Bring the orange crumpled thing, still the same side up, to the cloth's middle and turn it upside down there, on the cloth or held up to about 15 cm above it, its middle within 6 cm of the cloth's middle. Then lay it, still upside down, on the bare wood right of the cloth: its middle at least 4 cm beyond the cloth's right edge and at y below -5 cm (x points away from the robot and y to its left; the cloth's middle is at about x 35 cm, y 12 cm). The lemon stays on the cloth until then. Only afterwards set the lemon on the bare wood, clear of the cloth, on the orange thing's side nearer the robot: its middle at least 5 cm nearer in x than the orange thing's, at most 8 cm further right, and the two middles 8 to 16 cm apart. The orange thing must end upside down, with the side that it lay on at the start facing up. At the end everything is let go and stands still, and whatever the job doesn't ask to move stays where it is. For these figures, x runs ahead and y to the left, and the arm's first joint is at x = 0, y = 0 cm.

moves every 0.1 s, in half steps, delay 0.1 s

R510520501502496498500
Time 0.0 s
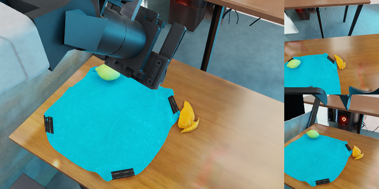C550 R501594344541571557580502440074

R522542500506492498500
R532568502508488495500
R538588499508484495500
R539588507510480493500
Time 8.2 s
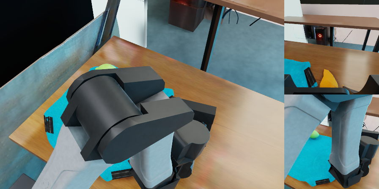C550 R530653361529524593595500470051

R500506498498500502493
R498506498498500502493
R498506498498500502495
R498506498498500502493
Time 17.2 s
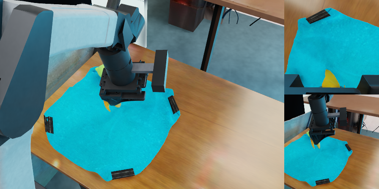C550 R482642365509598515486516402035

R478498502507502564500
R476500498507502564500
R475502494507502564500
R475502492505502564500
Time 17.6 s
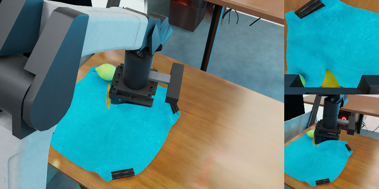C550 R481643366483597518478515404035

R475502492505502564500
R477500492505502564500
R479500489504504560500
R481498489504504556500
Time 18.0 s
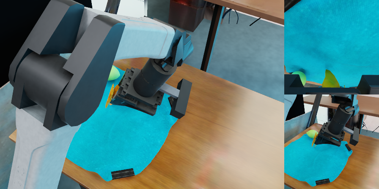C550 R480643367458588521471509405035

R483496491506504550500
R488494495505502544500
R492496497507502536500
R494500498508502527500
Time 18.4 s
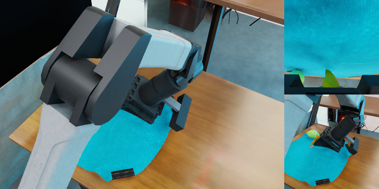C550 R478644366440577522467502406035

R496504498507502520500
R498510500507502514500
R502508500507502508539
R504506500506502506539
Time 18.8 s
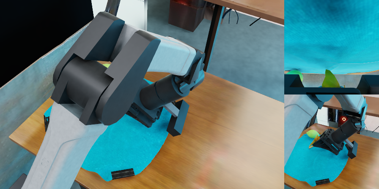C550 R477645366434571523467499406046

R506504500506502504527
R506502500506502504505
R506502500506502504500
R506502500506502504500
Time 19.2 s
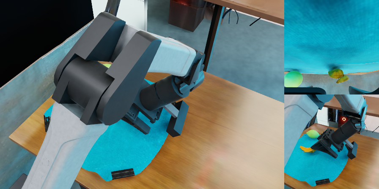C550 R477645366434571523467499406074

R504502502506502504500
R500502502504502496500
R496500500499500490500
R494496498492500476500
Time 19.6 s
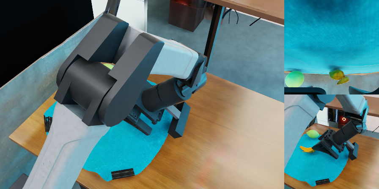C550 R478646366434571525466501406074

R496488500487500465500
R500478502487502453500
R502472506486502445500
R504476504484504443500
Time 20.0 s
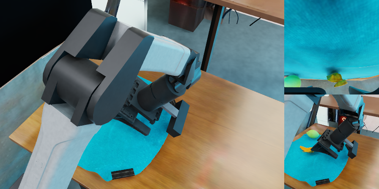C550 R477646365445581520467501406074

R508484501480506443500
R510490497480506443500
R512490495480506443500
R512486493480508441500
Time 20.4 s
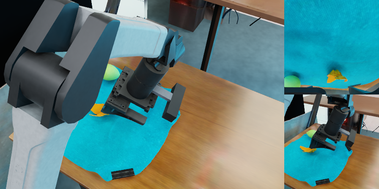C550 R477645365463592513467501405074

R514482495482508441500
R514480495482508441500
R514478493482508441500
R515478491484510445500
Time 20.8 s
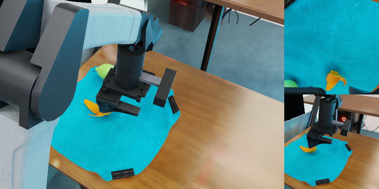C550 R477645365487599504468500405074

R515476489486510449500
R515474489489510459500
R515474489492508467500
R513474489496506476500
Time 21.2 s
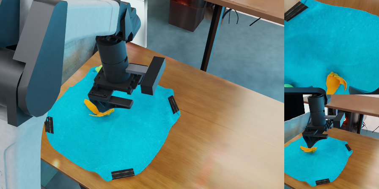C550 R477645364507600496467499406074

R512472493499506482500
R508472497503504486500
R504472498503504490500
R502472500503502492500
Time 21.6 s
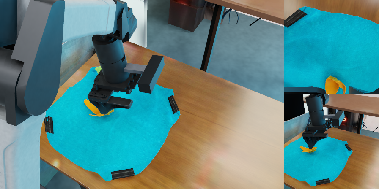C550 R479645363512599494465498406074

R500474500504502494500
R500484498
R500496498
hold
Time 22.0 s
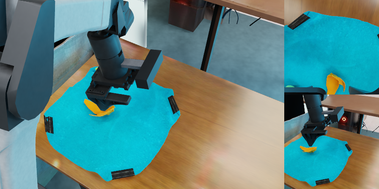C550 R479641363516599495464501407074

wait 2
R494512498492498503500
R490520497484498505500
R490540495478496508500
R491560493475496510500
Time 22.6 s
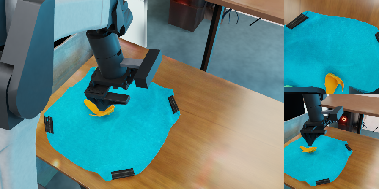C550 R479641363515599493465499406074

R497572486478498508500
R501570484484498507500
R503556490492498505500
R505548492
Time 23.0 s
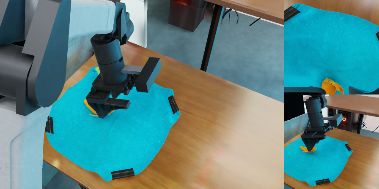C550 R478649361512598484465489407074

R504542496496498502495
R504534496496498502495
R504530498496498502493
R502528496496498502493
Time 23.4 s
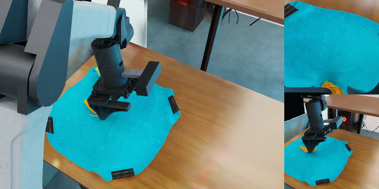C550 R478651361513598485465490407066

R502528494496498502493
R502528494496498502493
R502524494496498502493
R502514496496498502493
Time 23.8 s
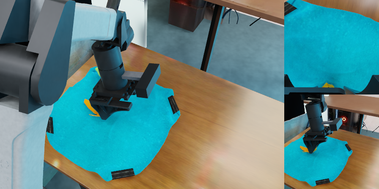C550 R478654361512598483466488407051

R504508498498500502495
R504500498500500500493
R502500500500500500493
R500500500500500500495
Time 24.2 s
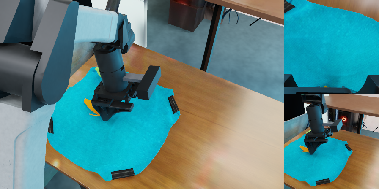C550 R478655360512598483467488407044

R500500500500500500493
R500498500500500500495
R500500500500500500495
R498492500502500506507
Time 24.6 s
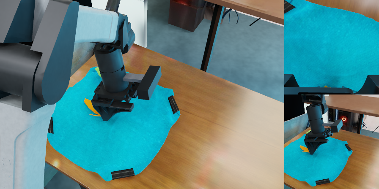C550 R478655360512598483467488407043

R498484500505500514500
R496468500512500525500
R494452502517500535500
R490440505521498539500
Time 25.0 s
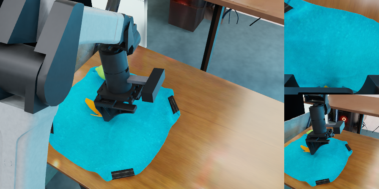C550 R479654359504599485466487407043

R487430511523496538500
R483428517524496530500
R484432523522496523500
R485442521519496515500
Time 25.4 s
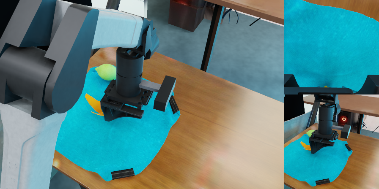C550 R478651359487599490468486406043

R489452519515496509500
R495456516512498503500
R497458516512498501500
R499460516512500499500
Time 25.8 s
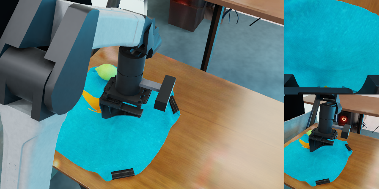C550 R477649359484598491470487406043

R501464516510500499500
R501476510506500500500
R500492504
R498504496
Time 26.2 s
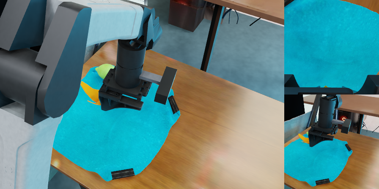C550 R477644361484599496470492405043

R498506494
R498506496
R500506496
R498506496
R500506496
R500506496
R500506496
R500506496
R521506484498508500500
R542506475498514498500
R566506463498522498500
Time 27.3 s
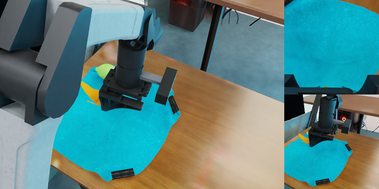C550 R478644360483598496469490406043

R580502462498524496500
R584498464500524494500
R558496476499514492500
R558498476499514492500
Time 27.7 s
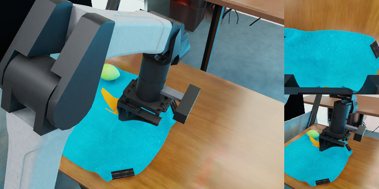C550 R490645353482598496455489411043

R564498473499516492500
R576498468497520492500
R570496473497518492500
R572498475497518492500
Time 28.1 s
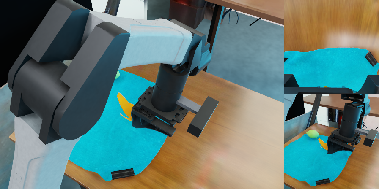C550 R501645347484599498444489418043

R574500475498518494500
R582506468496522494500
R568508471496520496500
R568510469494520496500
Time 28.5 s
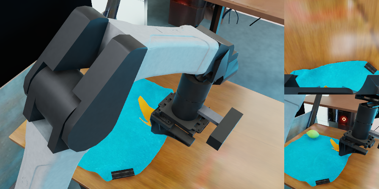C550 R512644342486599499435490425043

R570508471494520496500
R582508470494522496500
R570508473496520496500
R570510467494522496500
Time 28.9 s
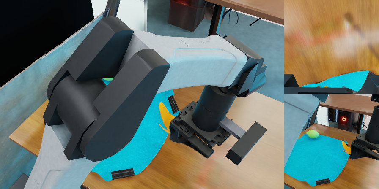C550 R521644338486599500428490431043

R568510467494522496500
R574512469494524496500
R572522469494524496500
R558528472494520496500
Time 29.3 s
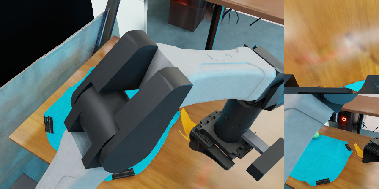C550 R532645333488599500421491439043

R545532479494516498500
R531528488494512498500
R526528496496508498500
R518528501498506496500
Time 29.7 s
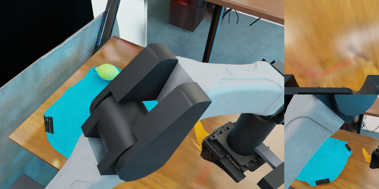C550 R537649329487599499417489445043

R518530503498504496500
R518532503498504496500
R512534501
R510536499
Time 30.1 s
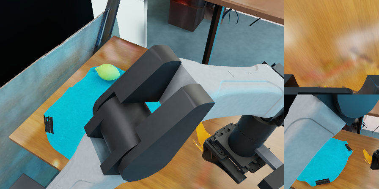C550 R538650329488599500417490445043

R510536499
R508536497
R506532498496504498520
R506528498496504498520
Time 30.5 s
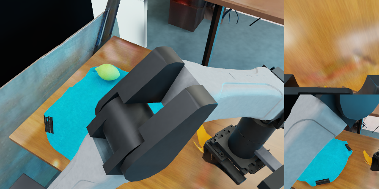C550 R539652329488599500417490445050

R506522498496504498512
R508520499
R508520497
R506518498
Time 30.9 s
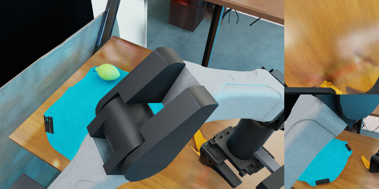C550 R539653329489599500417490446062

R504518498
R502514498
R500508500
hold
